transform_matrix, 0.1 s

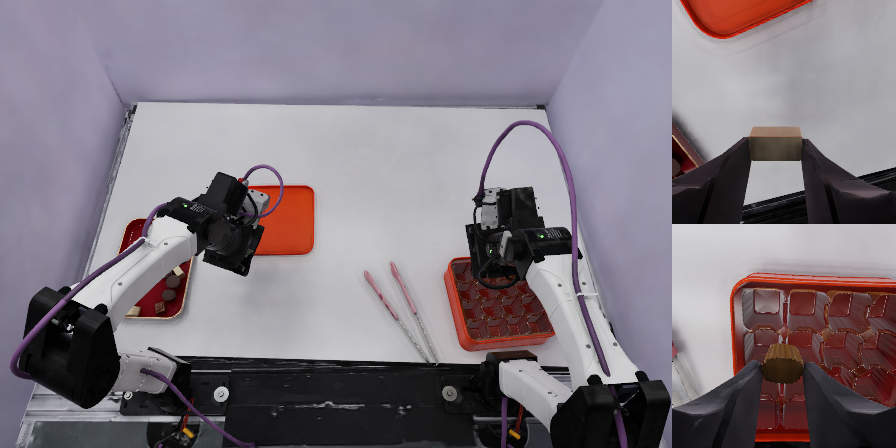R 215 -290 118, 46 4 -89, 13 -99 2, 28. L 234 196 95, 31 -14 -94, -38 -93 1, 35. Camera -186 -1 951, 52 0 -86, -1 -100 0
right matrix: 0.878 0.130 0.460 0.215 0.124 -0.991 0.044 -0.290 0.462 0.019 -0.887 0.118; gripper: 0.028
left matrix: 0.873 -0.379 0.307 0.234 -0.354 -0.925 -0.138 0.196 0.336 0.011 -0.942 0.095; gripper: 0.035

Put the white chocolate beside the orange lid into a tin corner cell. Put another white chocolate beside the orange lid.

right matrix: 0.891 0.085 0.445 0.203 0.085 -0.996 0.021 -0.317 0.446 0.019 -0.895 0.095; gripper: 0.018
left matrix: 0.800 -0.511 0.314 0.248 -0.474 -0.860 -0.190 0.106 0.367 0.003 -0.930 0.103; gripper: 0.023
